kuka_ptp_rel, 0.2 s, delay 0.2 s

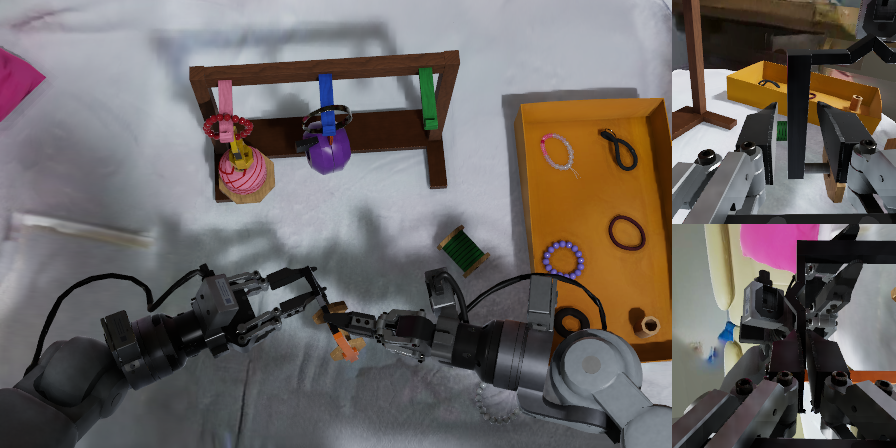R joints -51 50 -15 94 111 -40 -12, 372 59 210, 17 97 -18, -4 -18 -98, 6. L joints 52 -41 21 -81 -51 -32 37, 425 86 168, 46 -89 -3, -88 -46 12, 29. Camera 146 40 1229, 32 2 -95, 7 -100 0

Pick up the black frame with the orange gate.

R: GRIP(0.0)
L: PTP_REL {A1 0.26, A2 0.35, A3 -0.12, A4 -0.78, A5 0.56, A6 0.44, A7 -1.13}
L: GRIP(25.3)
